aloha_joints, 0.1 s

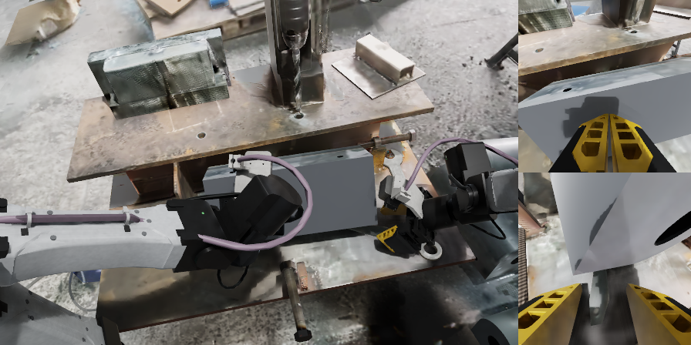R joints 7 102 45 -10 -47 -62, 310 -146 25, 16 76 -63, 98 -19 2, 55. L joints -58 82 46 -13 -46 -38, 287 85 141, 86 0 -52, -1 -100 -1, 0. Camera -120 -24 685, 64 16 -75, 12 -99 -12
[-1.006, 1.431, 0.810, -0.225, -0.799, -0.671, 0.00, 0.129, 1.785, 0.778, -0.179, -0.812, -1.087, 0.58]

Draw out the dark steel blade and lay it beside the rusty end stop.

[-0.974, 1.451, 0.827, -0.222, -0.799, -0.661, 0.00, 0.128, 1.822, 0.742, -0.141, -0.796, -1.082, 0.58]
